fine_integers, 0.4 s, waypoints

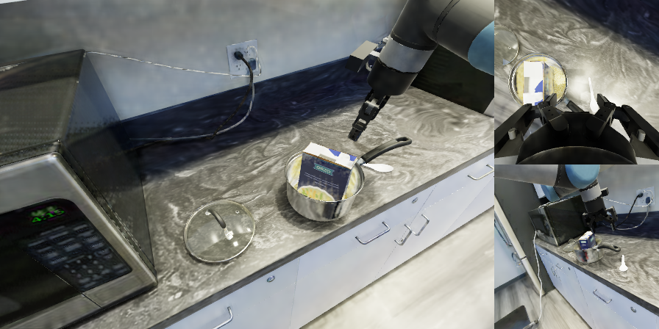R 645 39 165, 20 8 -98, 42 -91 1, 85. Camera 341 467 492, 68 -30 -67, -47 -88 -8
64504,3929,16539,-30118,-6700,-3400,8466

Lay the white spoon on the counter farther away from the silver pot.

68954,-1253,9977,-30797,-8739,4001,8482
